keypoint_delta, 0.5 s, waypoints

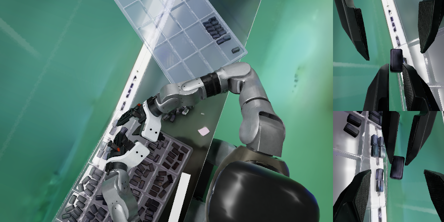R -114 756 113, -75 51 -42, -65 -69 31, 59. L -127 755 93, -4 56 83, 57 69 -44, 13. Camera 881, 0 98 22, 100 0 0

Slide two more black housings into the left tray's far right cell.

R532485520500502499495497507 L500497493494492504505506495
